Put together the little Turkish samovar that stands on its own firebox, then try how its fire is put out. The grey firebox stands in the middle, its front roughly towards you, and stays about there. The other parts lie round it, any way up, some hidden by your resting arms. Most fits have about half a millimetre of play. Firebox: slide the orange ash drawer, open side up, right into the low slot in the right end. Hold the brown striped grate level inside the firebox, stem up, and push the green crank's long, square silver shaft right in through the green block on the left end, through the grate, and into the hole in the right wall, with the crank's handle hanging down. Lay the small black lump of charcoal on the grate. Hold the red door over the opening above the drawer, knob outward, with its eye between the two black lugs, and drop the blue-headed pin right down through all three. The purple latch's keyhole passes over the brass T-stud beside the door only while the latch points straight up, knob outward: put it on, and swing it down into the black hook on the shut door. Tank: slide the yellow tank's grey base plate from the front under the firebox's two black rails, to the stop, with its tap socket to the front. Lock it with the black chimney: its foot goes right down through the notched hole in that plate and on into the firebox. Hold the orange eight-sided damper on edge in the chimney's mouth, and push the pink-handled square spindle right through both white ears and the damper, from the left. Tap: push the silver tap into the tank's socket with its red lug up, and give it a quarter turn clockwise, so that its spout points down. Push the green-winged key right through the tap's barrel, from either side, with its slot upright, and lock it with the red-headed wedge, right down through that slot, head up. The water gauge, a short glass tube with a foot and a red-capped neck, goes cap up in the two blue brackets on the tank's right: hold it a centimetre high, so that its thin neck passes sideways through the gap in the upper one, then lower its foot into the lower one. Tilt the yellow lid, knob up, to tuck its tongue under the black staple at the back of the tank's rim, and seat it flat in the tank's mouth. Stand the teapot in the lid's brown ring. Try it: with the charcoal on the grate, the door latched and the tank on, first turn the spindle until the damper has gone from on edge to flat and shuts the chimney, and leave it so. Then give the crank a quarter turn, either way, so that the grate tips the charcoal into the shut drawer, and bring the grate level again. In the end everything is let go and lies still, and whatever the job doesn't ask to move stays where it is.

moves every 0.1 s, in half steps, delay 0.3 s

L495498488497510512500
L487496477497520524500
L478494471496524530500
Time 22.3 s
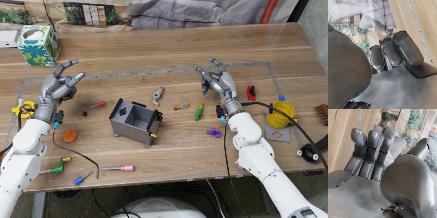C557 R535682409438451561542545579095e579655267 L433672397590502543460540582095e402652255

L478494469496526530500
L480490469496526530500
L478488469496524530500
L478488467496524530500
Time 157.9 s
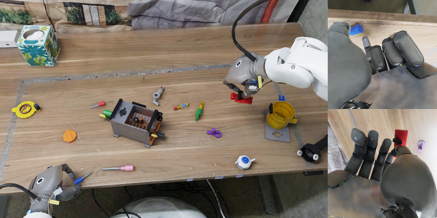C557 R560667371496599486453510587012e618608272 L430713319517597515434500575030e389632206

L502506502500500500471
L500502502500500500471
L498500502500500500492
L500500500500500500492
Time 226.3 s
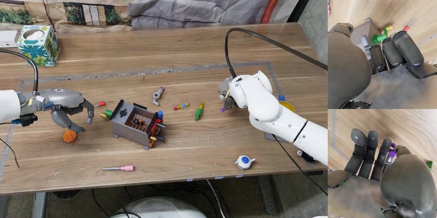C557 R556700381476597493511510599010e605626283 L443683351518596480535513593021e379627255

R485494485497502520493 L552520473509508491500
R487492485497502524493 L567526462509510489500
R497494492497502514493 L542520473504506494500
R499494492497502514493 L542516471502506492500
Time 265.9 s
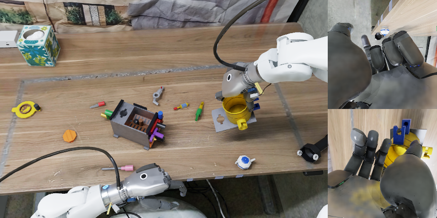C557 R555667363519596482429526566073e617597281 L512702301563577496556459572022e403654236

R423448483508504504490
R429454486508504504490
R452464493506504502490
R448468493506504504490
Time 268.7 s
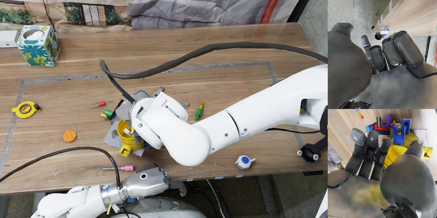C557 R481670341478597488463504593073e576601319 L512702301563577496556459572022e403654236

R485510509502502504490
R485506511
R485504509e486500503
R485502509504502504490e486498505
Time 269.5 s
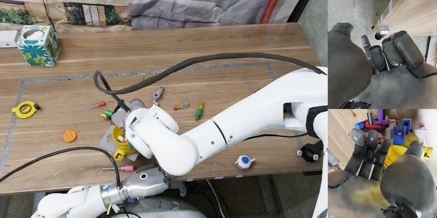C557 R477677342475596489466502594073e570603320 L512702301563577496556459572022e403654236

R493490512
R493490512
R493490512
R495492510
R496494506
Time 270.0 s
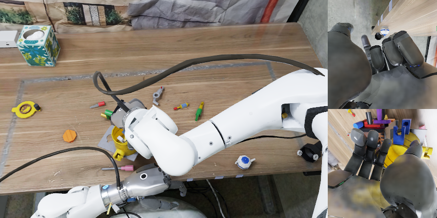C557 R477677342475596489466502594073e570604319 L512702301563577496556459572022e403654236

R498496502
hold
hold
hold
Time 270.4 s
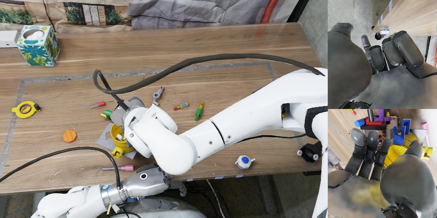C557 R476676343474596490466501594073e570604319 L512702301563577496556459572022e403654236

hold
R502502506
R505502510
R507504514
R509506515502502498490
R507506510
R506508506
R505506508
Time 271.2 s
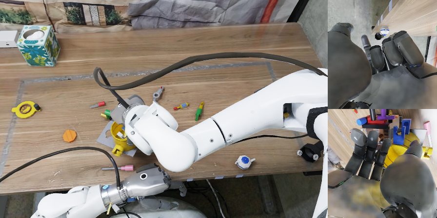C557 R477676345474596491466500594073e571604319 L512702301563577496556459572022e403654236

R505506508
R509504513
R509502515
R511502517
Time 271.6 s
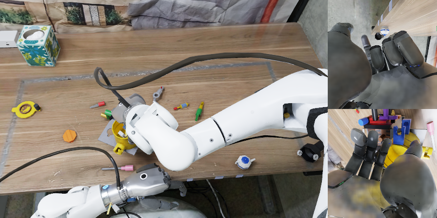C557 R477677346475596491466500594073e572604319 L512702301563577496556459572022e403654236

R509502517
R507502510
R504502506
R502504502
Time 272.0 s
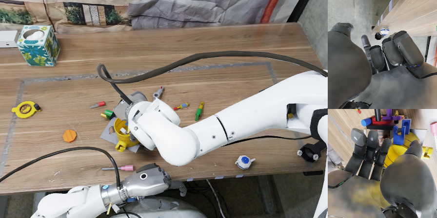C557 R479677349475596491466500594073e573604318 L512702301563577496556459572022e403654236

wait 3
R507502512
R512502525
R518502535
R522502539
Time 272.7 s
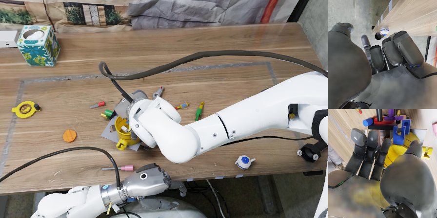C557 R479677349475596491465500594073e575604318 L512702301563577496556459572022e403654236

R520502539
R518502535
R516500531
R518500533
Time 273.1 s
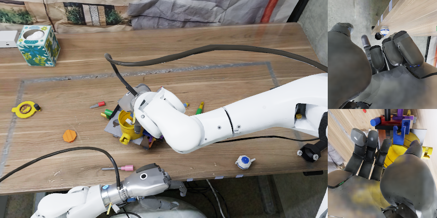C557 R481677356474596491465500594073e578604317 L512702301563577496556459572022e403654236

R520502533
R513502519
R509500511
R509500513
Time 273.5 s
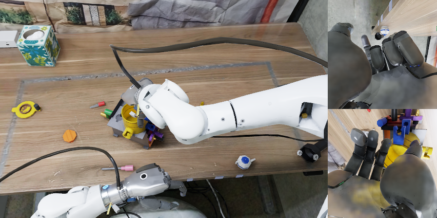C557 R484677361474596491466499594073e580604316 L512702301563577496556459572022e403654236

R509500515
R511500517
R511502517
R509500511
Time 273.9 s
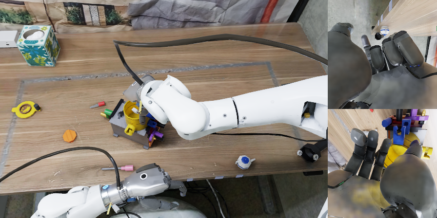C557 R484677363474596491465500594073e582604315 L512702301563577496556459572022e403654236

R508500506
R508502506
R508502506
R508500506
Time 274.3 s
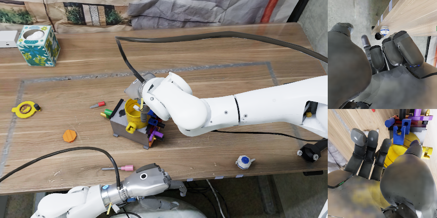C557 R485677364474596491465500594073e582604315 L512702301563577496556459572022e403654236

R506500506
R506502506
R506502506
R506500504
R506500504
R506500506
R506502504
R506502504
R505500508502502498490
R507498512504504496490
R504498506
R504498506
R504498506
R504498506
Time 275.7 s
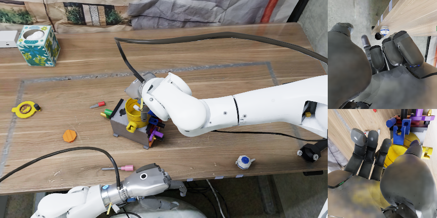C557 R485677365475597492466499594073e582604315 L512702301563577496556459572022e403654236

R504498506
R504500506
R504500506
R504498506
R504498506
R504498506
R504498506
R504500506
R504500506
R504498506502502500526
R504498506502502500526
R504500506502502500522
R498502494
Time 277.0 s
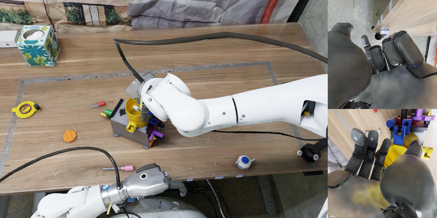C557 R485677365476597492466499594073e581604316 L512702301563577496556459572022e403654236

R496502494
R496500494
R496500496
R498500496
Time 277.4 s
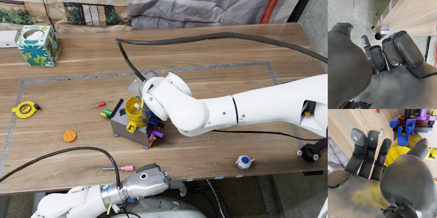C557 R486677366476597494467498595093e581604316 L512702301563577496556459572022e403654236

hold
hold
hold
hold
R500476500
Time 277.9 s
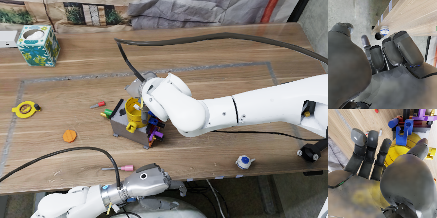C557 R486677366476597494467498594093e581603316 L512702301563577496556459572022e403654236

R500454500
R500436506500498504478
R501432508498498508478
R511426515495496522491
R515422519492496534500
R539424524492502538500
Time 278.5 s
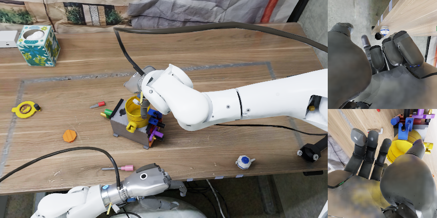C557 R486668365474596491466500594072e586600314 L512702301563577496556459572022e403654236

R553428519490504535500
R569446512494510528500
R576460509497514520500
R576474499495514516500
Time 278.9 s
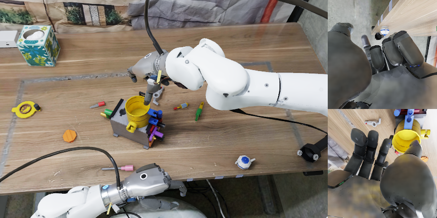C557 R489656366455588483463499593072e598598307 L512702301563577496556459572022e403654236

R576484497499514508500
R581494493502514500500
R577500487500512498500
R551500493500508498500
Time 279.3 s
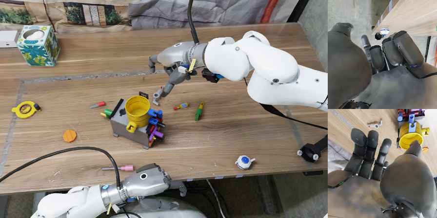C557 R505648367441580486473497596072e612595292 L512702301563577496556459572022e403654236

R551504493502508496500
R561510486504508492500
R577514485503510490500
R549510489500506494500
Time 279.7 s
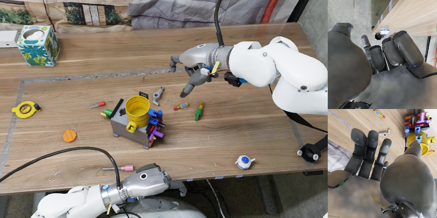C557 R515648365441580489478497598072e617592282 L512702301563577496556459572022e403654236

R547514489502506492500
R559518486505504486500
R573524479505506486500e509546426
R561520482505504490500e506544434
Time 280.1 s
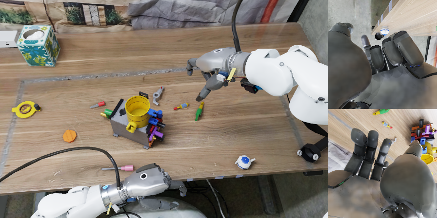C557 R527649363447584494483496599072e621591273 L512702301563577496556459572022e403654236

R582526477505506484500e507540422
R596530472507506478500e508540412
R610536467508506474500e506566402
R596530470505506478500e503568414
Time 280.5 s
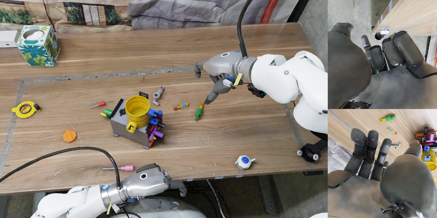C557 R533651362451587497484494599072e621596267 L512702301563577496556459572022e403654236

R608536469506508474500e500578408
R616540469506508472500e496576406
R604544466503506476500
R556532475501504490500
